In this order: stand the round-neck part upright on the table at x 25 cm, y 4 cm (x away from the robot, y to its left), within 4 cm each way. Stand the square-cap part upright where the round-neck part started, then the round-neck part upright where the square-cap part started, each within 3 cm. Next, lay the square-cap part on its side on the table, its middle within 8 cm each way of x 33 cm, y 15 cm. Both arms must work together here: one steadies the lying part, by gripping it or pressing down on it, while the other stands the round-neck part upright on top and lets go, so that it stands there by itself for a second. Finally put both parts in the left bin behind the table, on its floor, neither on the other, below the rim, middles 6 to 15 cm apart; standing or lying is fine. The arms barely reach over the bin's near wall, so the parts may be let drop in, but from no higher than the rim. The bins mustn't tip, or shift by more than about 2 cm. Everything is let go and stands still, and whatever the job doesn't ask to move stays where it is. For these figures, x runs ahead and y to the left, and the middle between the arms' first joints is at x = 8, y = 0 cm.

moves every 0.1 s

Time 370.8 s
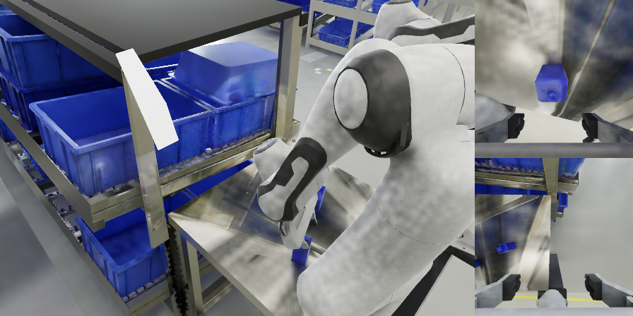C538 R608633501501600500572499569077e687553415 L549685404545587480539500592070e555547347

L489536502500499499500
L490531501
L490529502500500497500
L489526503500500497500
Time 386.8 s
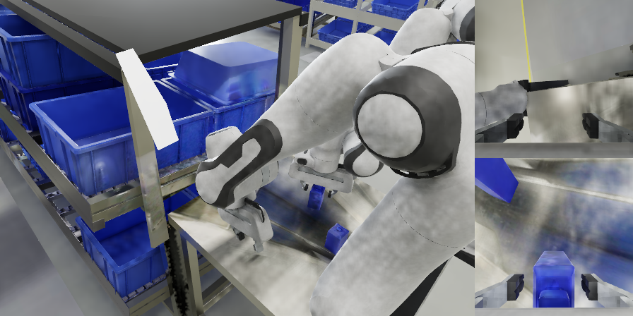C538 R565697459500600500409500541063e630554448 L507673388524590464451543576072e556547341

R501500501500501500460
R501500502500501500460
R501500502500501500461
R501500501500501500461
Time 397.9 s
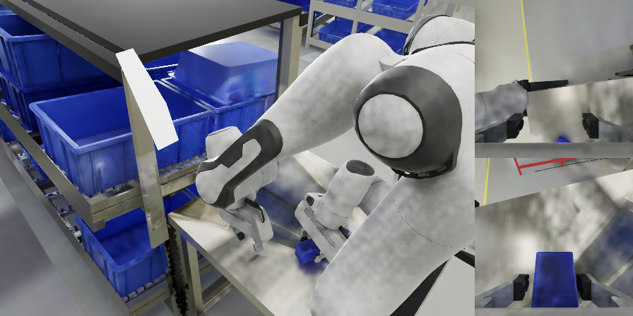C538 R550703406466593486461500592049e612565429 L507673388524590464451543576072e556547341

R496502499500500500460
R497501499500500500461
R498501499500500500461
R499501500500500500461
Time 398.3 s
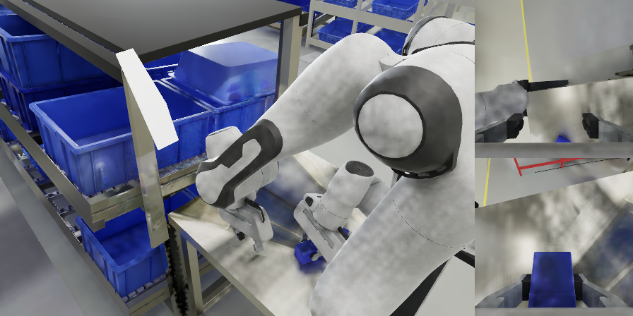C538 R549704406465593485461500592040e611566429 L507673388524590464451543576072e556547341

R497494499
R495488498
R491477496
R488467494
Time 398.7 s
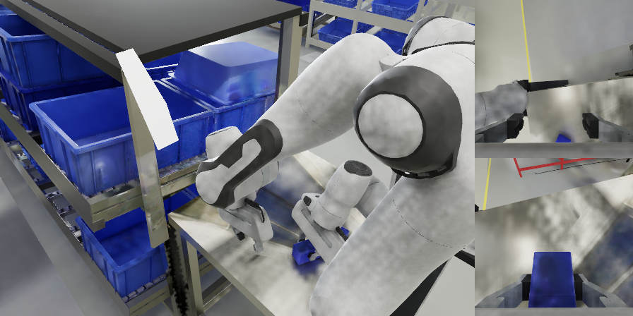C538 R547702405464592485461500592040e612566429 L507673388524590464451543576072e556547341

R489464494
R492464496
R498472500
R502481502
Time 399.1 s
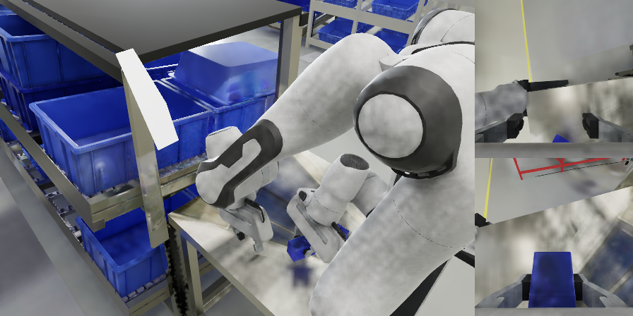C538 R543695403464592485461500592040e616562430 L507673388524590464451543576072e556547341

R505487503
R506491503
R507491503
R506491503
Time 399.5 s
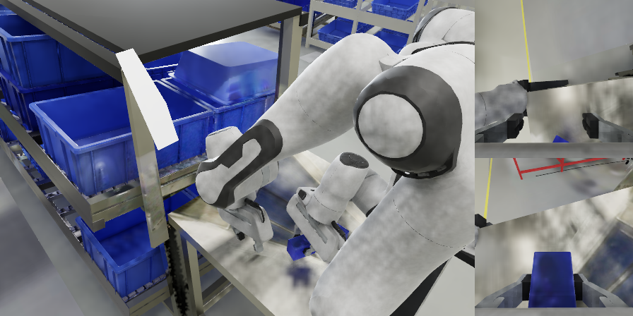C538 R543694403465592485461500592040e617561431 L507673388524590464451543576072e556547341

R506491503
R506492502
R506495502
R505498501
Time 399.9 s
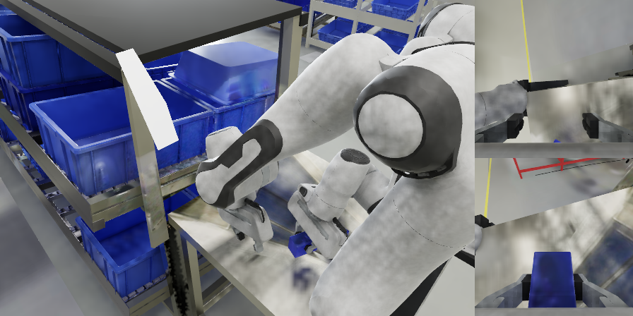C538 R544692404465593485461500592040e619560432 L507673388524590464451543576072e556547341

R502500500
hold
R499502499
R498502499
R498502499
R498502499
R498502499
R498502499
R498502499
R498502499
R498502499
R498502499
R498502499
R498502499
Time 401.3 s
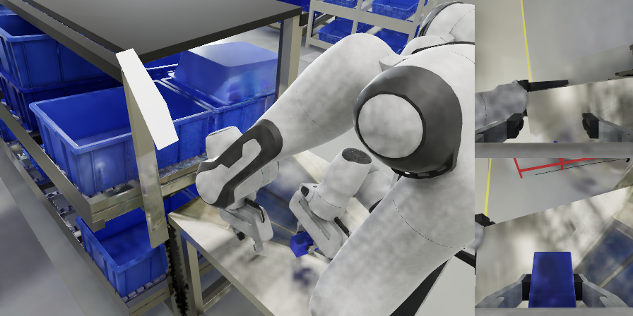C538 R545692404466593486461500592040e620559432 L507673388524590464451543576072e556547341

R498501499
hold
hold
hold
